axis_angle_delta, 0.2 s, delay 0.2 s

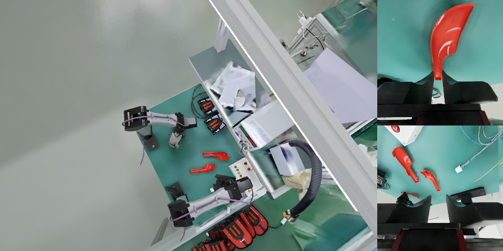R 236 -223 147, 5 14 -99, -62 -77 -14, 41. L 230 166 14, -1 -5 -100, -68 74 -3, 21. Camera 124 -100 1252, 11 20 -97, 88 -48 0

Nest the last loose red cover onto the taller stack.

right position: 0.0 0.0 0.0; rotation: -0.74 0.67 -0.07 0.1; gripper: 4.2
left position: -0.3 -0.3 4.0; rotation: -0.07 0.41 0.91 3.6; gripper: 0.0
